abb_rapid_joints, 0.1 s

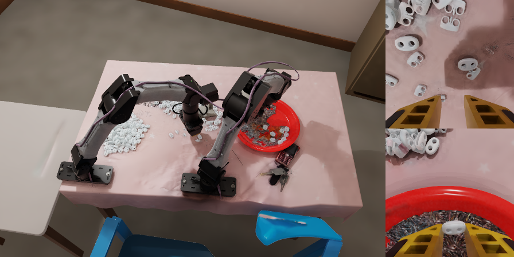R joints -34 114 77 -59 -26 -111, 319 -357 45, 16 42 -89, 96 -26 5, 20. L joints -59 128 103 -65 5 -1, 209 -147 41, -8 -5 -100, -84 -54 9, 22. Camera -462 -222 1162, 52 6 -85, 10 -99 0
T_ROB_R: MoveAbsJ [-33.7,114.4,77.3,-59.2,-25.8,-110.9], vmax, fine, tool0;
T_ROB_R: g_MoveTo 20.3;
T_ROB_L: MoveAbsJ [-59.0,128.4,103.0,-64.7,5.3,-1.5], vmax, fine, tool0;
T_ROB_L: g_MoveTo 22.0;

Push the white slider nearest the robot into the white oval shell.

T_ROB_R: MoveAbsJ [-34.1,115.1,78.7,-64.1,-24.3,-112.8], vmax, fine, tool0;
T_ROB_R: g_MoveTo 12.9;
T_ROB_L: MoveAbsJ [-58.9,130.3,102.1,-67.7,0.3,-3.8], vmax, fine, tool0;
T_ROB_L: g_MoveTo 21.5;
